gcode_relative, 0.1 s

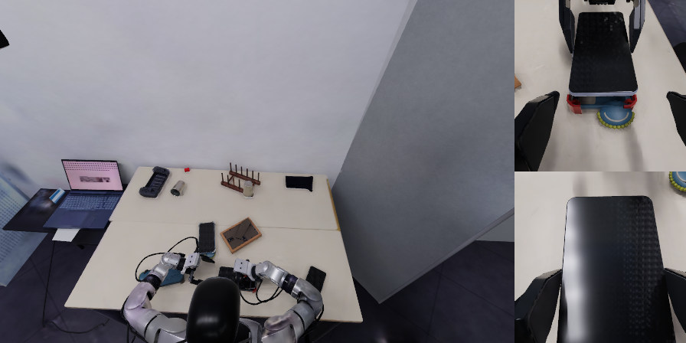R 250 -4 47, 8 75 -65, 99 -11 -1, 75. L 256 102 82, -11 -90 -43, -99 12 1, 82. Camera -101 -68 1036, 70 -3 -71, -2 -100 2

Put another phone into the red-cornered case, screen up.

T1 G91 G1 X0.0 Y0.3 Z-2.1 A0.0 B0.0 C0.0 S60.0
T2 G91 G1 X0.0 Y0.0 Z0.0 A0.0 B0.0 C0.0 S82.8
